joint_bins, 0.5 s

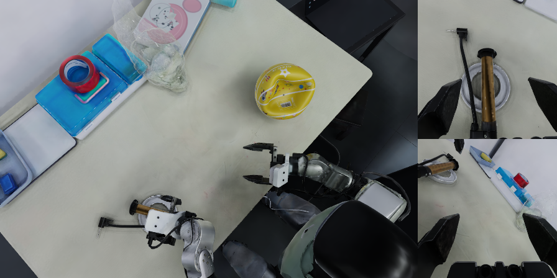R joints 10 -27 11 -36 -18 6 25, 256 -69 144, 79 58 -21, 57 -56 59, 79. L joints -26 40 -16 -18 -91 28 77, 338 192 115, 69 26 -68, 47 -87 15, 81. Camera 189 139 977, 21 -21 -95, -72 -70 -1

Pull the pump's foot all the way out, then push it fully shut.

done
